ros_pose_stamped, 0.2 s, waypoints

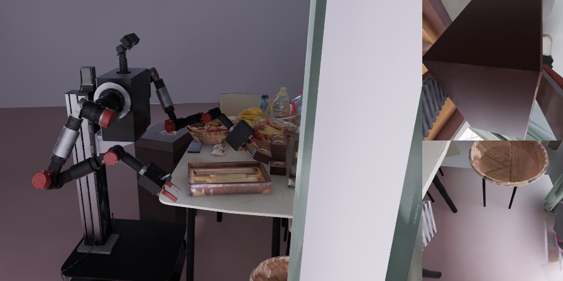R 315 -402 125, 79 0 -62, 2 -100 3, 70. L 638 60 149, 72 -41 -57, 58 -9 81, 53. Camera 607 -1776 870, -10 93 -34, 99 11 0
right_pose: {position: {x: 0.3152, y: -0.4016, z: 0.1248}, orientation: {x: 0.899, y: 0.019, z: 0.438, w: 0.010}}
right_gripper: {position: 0.0700}
left_pose: {position: {x: 0.6385, y: 0.0602, z: 0.1487}, orientation: {x: 0.714, y: 0.523, z: 0.191, w: 0.425}}
left_gripper: {position: 0.0530}

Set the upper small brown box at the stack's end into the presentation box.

left_pose: {position: {x: 0.5848, y: 0.0660, z: 0.1390}, orientation: {x: 0.705, y: 0.607, z: 0.193, w: 0.312}}
left_gripper: {position: 0.0487}
